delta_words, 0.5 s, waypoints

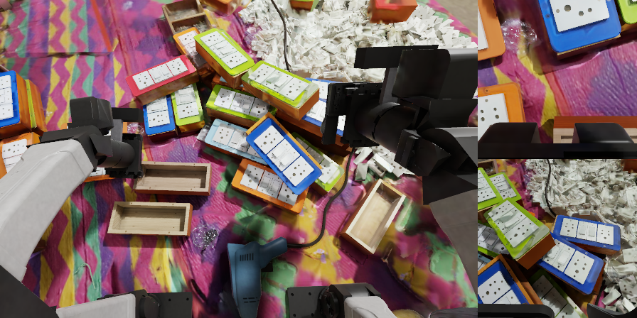R 207 394 225, -3 69 72, 100 -1 5, 72. L -251 567 184, 1 95 32, 100 0 -3, 6. Camera 613, 1 93 38, 100 -1 0

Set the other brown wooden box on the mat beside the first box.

R right 0 tipaway 0 L left 2 down 13 near 2 tipaway 0 close 6
